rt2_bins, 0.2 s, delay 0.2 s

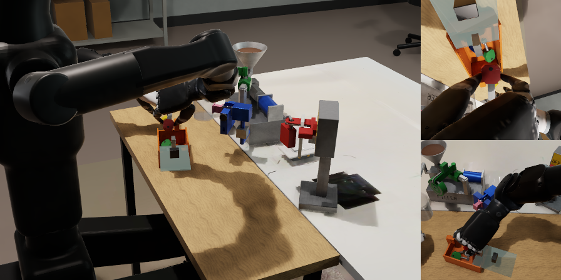R 337 89 111, 7 51 -86, -89 43 18, 27, tips 15 87 170, 14 131 189, 6 91 124, -9 97 116, -31 110 118. L 386 292 41, 35 36 -87, 71 -71 -1, 40, tips -12 91 164, -12 152 170, -3 111 116, 11 112 111, 34 113 109. Camera -107 -1126 768, 37 79 -48, 91 -42 0

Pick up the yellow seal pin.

0 127 129 115 129 127 128 255 128 128 128 128 128 128 128 128 128 128 128 128 128 128 128 132 132 121 128 128 128 133 128 128 128 128 128 128 128 128 128 128 128 128 128 128 128
